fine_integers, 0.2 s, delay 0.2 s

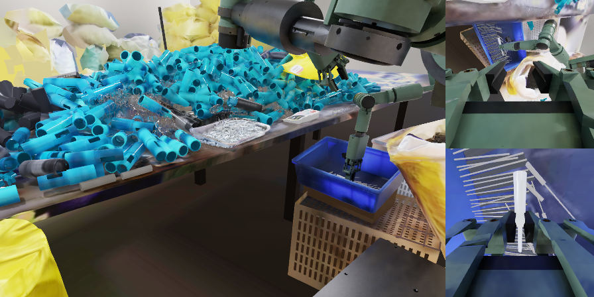R 403 -399 -252, 1 11 -99, -4 -99 -11, 11. L 410 -218 173, -14 -63 -76, -17 -74 65, 42. Camera -139 767 329, 71 -61 -35, -65 -76 0
40272,-39901,-25174,-30311,674,-106,1112,40995,-21831,17275,24233,-2696,-967,4214

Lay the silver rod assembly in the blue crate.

40031,-39997,-25542,-30305,718,-40,2576,40625,-21915,16771,24274,-2727,-1016,4446
